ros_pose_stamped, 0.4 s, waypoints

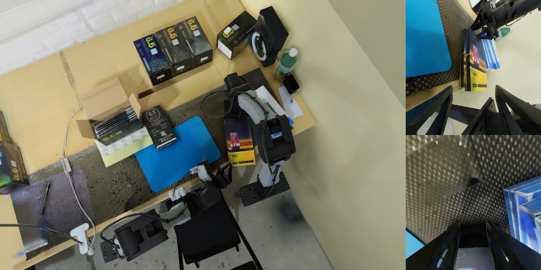R 354 -309 30, 6 -1 -100, -25 -97 0, 47. L 139 -167 70, 55 -74 -39, -16 -55 82, 73. Camera 40 -47 1139, 23 -8 -97, -36 -93 -1
right_pose: {position: {x: 0.3541, y: -0.3091, z: 0.0303}, orientation: {x: 0.991, y: -0.128, z: 0.031, w: 0.002}}
right_gripper: {position: 0.0467}
left_pose: {position: {x: 0.1392, y: -0.1671, z: 0.0703}, orientation: {x: 0.829, y: 0.068, z: 0.294, w: 0.470}}
left_gripper: {position: 0.0727}

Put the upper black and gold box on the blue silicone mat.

right_pose: {position: {x: 0.3620, y: -0.3084, z: 0.0438}, orientation: {x: 0.990, y: -0.134, z: 0.054, w: 0.004}}
right_gripper: {position: 0.0463}
left_pose: {position: {x: 0.1099, y: -0.1709, z: 0.0623}, orientation: {x: 0.808, y: 0.094, z: 0.272, w: 0.513}}
